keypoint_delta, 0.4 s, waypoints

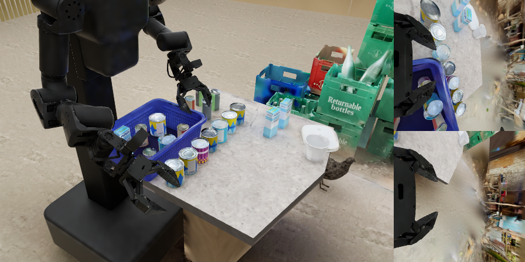R -50 664 620, 79 56 -26, -31 0 -95, 95. L 23 732 1188, 42 74 -52, -78 0 -62, 95. Camera 865, 0 57 82, 100 0 0

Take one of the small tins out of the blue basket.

L417481485482515514487517508
